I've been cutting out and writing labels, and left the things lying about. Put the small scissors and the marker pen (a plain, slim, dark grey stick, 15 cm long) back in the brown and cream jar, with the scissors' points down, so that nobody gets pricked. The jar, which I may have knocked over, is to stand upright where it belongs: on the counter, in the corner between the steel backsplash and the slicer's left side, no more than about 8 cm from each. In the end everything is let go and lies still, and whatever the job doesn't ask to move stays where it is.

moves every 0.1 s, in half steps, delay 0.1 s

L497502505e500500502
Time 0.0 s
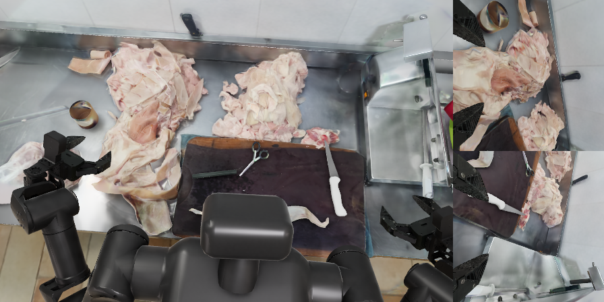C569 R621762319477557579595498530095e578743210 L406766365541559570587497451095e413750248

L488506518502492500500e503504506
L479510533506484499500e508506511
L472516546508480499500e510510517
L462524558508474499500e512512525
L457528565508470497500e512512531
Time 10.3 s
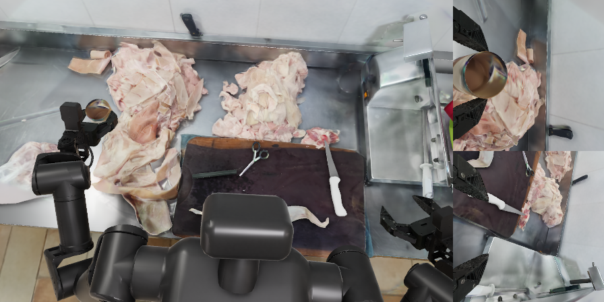C569 R621762319477557579595498530095e578743210 L401769396507555583600500492077e409750266

L543402490
L526436496
L508470503
L498496500
hold
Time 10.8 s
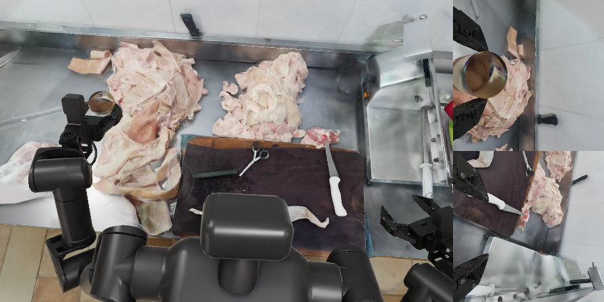C569 R621762319477557579595498530095e578743210 L406757394507554584600500492077e410751271

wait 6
L515502504500504500490e502500500
L550506513502514502490e500500502
L602514524503526504490e499498504
L650528521501538506490e495496507
L689540509501548506490e493496507
L714552487501554504490e495496505
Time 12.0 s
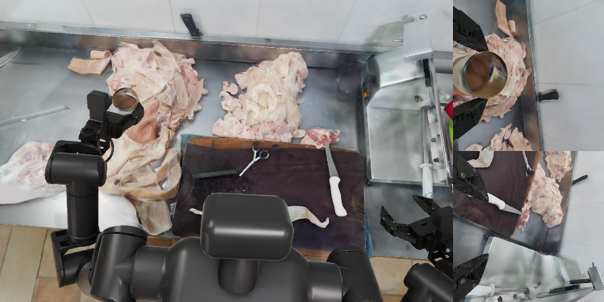C569 R621762319477557579595498530095e578743210 L429759399523552582596503471077e410750272

L729564459498558502490e494496503
L728574431496558501490e492496503
L713574407494556501490e492496501
L684572391492552499490e494496499
L650560392493544497490e494496499
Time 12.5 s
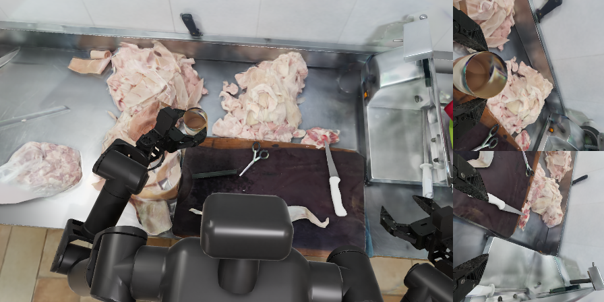C569 R621762319477557579595498530095e578743210 L488775381561553559568503427077e408749273

L608546410495532497490e495498497
L562532439496520499490e498498498
L524516472496508501490e500500500
L503506495
hold
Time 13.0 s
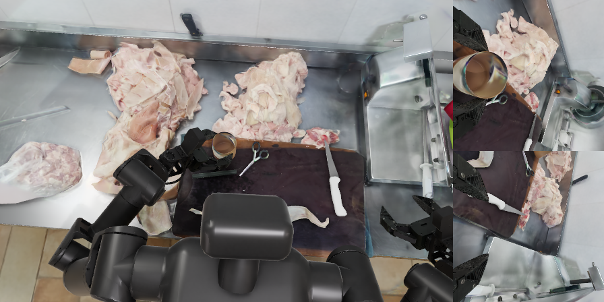C569 R621762319477557579595498530095e578743210 L503782369570553547556500417077e408749272

hold
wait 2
L498512498
L495518497
L495524493500502502490
L497516494
